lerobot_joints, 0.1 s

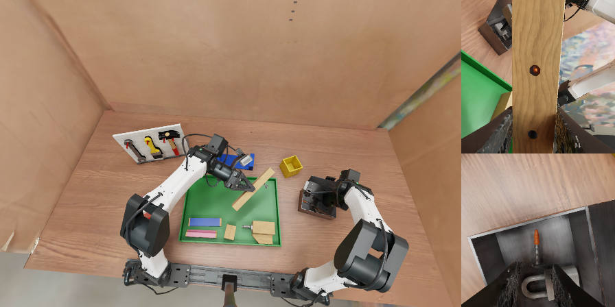R joints -23 104 66 -50 -15 -88, 315 -336 46, 14 23 -96, 90 -43 3, 28. L joints -24 108 89 -55 68 16, 298 -46 216, -28 -89 -35, -58 -13 80, 39. Camera 62 10 881, 48 3 -87, 8 -100 1
{"right_j1.pos": -23.3, "right_j2.pos": 104.0, "right_j3.pos": 66.1, "right_j4.pos": -49.8, "right_j5.pos": -15.2, "right_j6.pos": -87.8, "right_grip.pos": 29, "left_j1.pos": -23.6, "left_j2.pos": 108.2, "left_j3.pos": 88.8, "left_j4.pos": -55.2, "left_j5.pos": 68.0, "left_j6.pos": 16.0, "left_grip.pos": 40}

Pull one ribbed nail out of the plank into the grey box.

{"right_j1.pos": -23.3, "right_j2.pos": 103.4, "right_j3.pos": 67.3, "right_j4.pos": -52.3, "right_j5.pos": -14.3, "right_j6.pos": -87.4, "right_grip.pos": 30, "left_j1.pos": -23.6, "left_j2.pos": 108.2, "left_j3.pos": 88.8, "left_j4.pos": -55.2, "left_j5.pos": 68.0, "left_j6.pos": 16.0, "left_grip.pos": 0}
